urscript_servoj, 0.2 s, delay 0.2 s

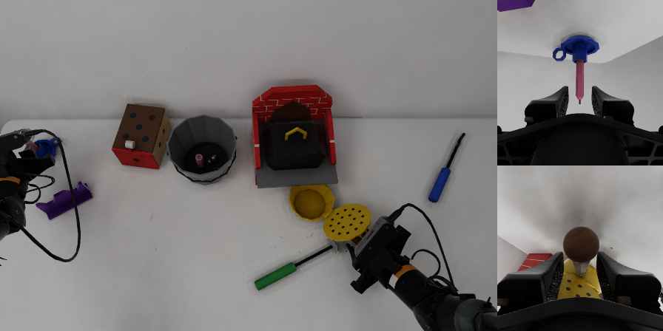R joints 3 104 -22 -25 -38 -28, 333 -224 35, 67 29 -68, -68 61 -41, 35. L joints 20 119 -61 -3 -23 0, 503 472 102, 81 31 -49, -36 93 0, 32. Camera 143 -3 776, 44 0 -90, 0 -100 0
servoj([0.0547, 1.8238, -0.3799, -0.4416, -0.6638, -0.4843]) # right
rq_move(165) # right
servoj([0.3575, 2.0851, -1.0733, -0.0498, -0.4048, -0.0053]) # left
rq_move(173) # left

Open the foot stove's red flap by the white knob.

servoj([0.0047, 1.6656, -0.3072, -0.5627, -0.5886, -0.3942]) # right
rq_move(164) # right
servoj([0.3072, 2.0372, -1.0991, -0.0678, -0.2426, 0.0273]) # left
rq_move(158) # left
